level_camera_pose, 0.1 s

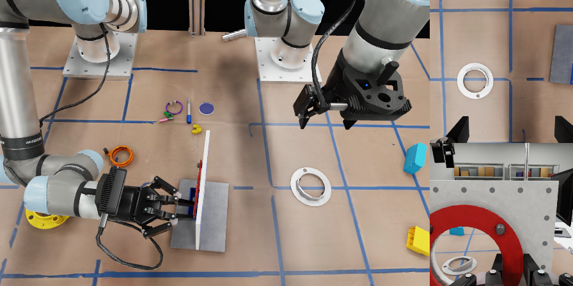R -20 592 165, 99 6 -8, -8 0 -100, 24. L 247 460 306, 0 100 -7, -100 0 -2, 88. Camera 814, 5 87 49, 100 -6 0
R495648291599506492492500400024 L562615326500600493400500498088

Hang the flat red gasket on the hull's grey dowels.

R496648291600506492492500400000
